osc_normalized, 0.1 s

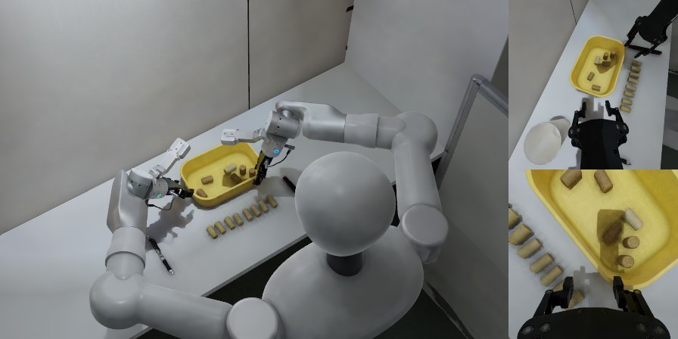R 519 -94 104, 19 20 -96, 79 -61 3, 47. L 569 129 133, 28 -58 -77, -90 -43 0, 47. Camera -460 494 1695, 51 -30 -81, -51 -86 0

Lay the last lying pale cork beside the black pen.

[0.070, 0.020, 0.004, 0.023, -0.011, -0.125, -0.63, 0.000, 0.000, 0.000, 0.000, 0.000, 0.000, -0.32]
